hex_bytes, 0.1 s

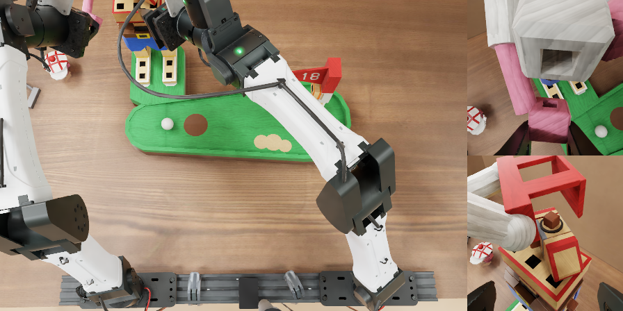R -139 607 466, -64 38 67, 73 3 68, 70. L -258 594 411, 24 79 56, 91 2 -41, 25. Camera 907, -1 96 28, 100 1 0

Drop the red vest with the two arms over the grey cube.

8008008008008008004A27F583780982D7F37B7E00
